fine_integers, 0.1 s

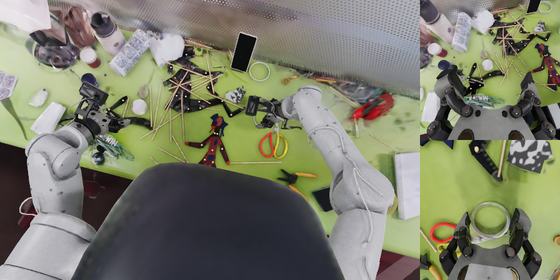R 502 -117 9, 0 43 -90, 100 0 0, 91. L 349 353 210, 77 -18 -61, -25 -97 -2, 121. Camera 178 8 960, 18 5 -98, 25 -97 0
50239,-11693,930,-19733,-19776,-4457,9124,34857,35291,21023,27143,-3609,13464,12060

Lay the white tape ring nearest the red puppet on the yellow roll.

50242,-12073,2965,-19784,-19762,-4413,7064,34857,35291,21023,27143,-3609,13464,12060
